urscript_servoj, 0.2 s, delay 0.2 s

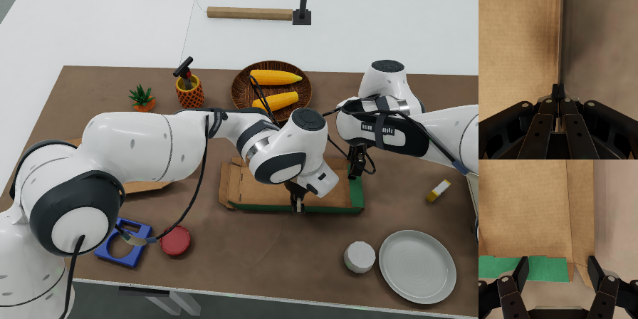R joints 8 21 7 -111 1 123 -68, 540 -203 35, -21 4 -98, 97 -7 -21, 72. L joints -3 30 -49 -111 21 125 26, 411 -42 38, -9 1 -100, -99 -6 9, 3. Camera -4 16 949, 52 10 -85, 10 -99 -6
servoj([0.1378, 0.3615, 0.1283, -1.9375, 0.0184, 2.1409, -1.1950]) # right
rq_move(45) # right
servoj([-0.0467, 0.5233, -0.8636, -1.9412, 0.3737, 2.1864, 0.4587]) # left
rq_move(245) # left

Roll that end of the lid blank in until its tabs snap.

servoj([0.1325, 0.4015, 0.0813, -1.8957, 0.1117, 2.1135, -0.9333]) # right
rq_move(70) # right
servoj([-0.0453, 0.5470, -0.8555, -1.9457, 0.3756, 2.2013, 0.4652]) # left
rq_move(255) # left
